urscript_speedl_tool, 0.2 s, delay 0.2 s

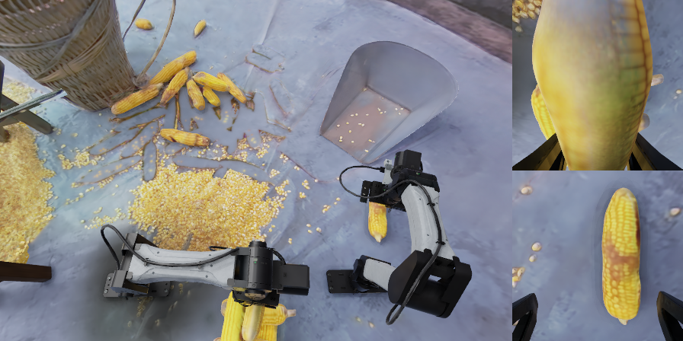R 409 805 353, 8 97 24, 97 -1 -25, 98. L 13 735 63, 2 99 -11, 99 -4 -17, 49. Camera 930, 1 87 50, 100 -1 0

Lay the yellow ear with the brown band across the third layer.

speedl(in_tool([0.006, 0.049, 0.026, 0.02, 0.02, 0.00]), a=5) # right
rq_move(1) # right
speedl(in_tool([-0.093, 0.043, 0.075, -0.02, -0.01, -0.01]), a=5) # left
rq_move(238) # left
